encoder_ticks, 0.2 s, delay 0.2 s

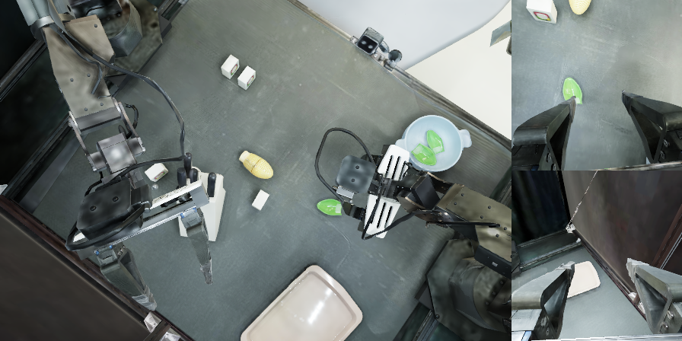R joints -32 -4 19 -19 -2 20, 271 -2 329, 49 84 -23, 86 -51 0, 62. L joints -3 -11 46 10 29 -31, -4 131 95, 5 -45 -89, -95 -29 10, 57. Camera 159 27 763, -12 -8 -99, -58 81 0
1688,1999,2262,1834,2020,2271,62,2009,1920,2571,2167,2373,1701,57

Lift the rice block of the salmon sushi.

1660,1993,2230,1819,2073,2239,62,2029,1911,2544,2171,2441,1692,57
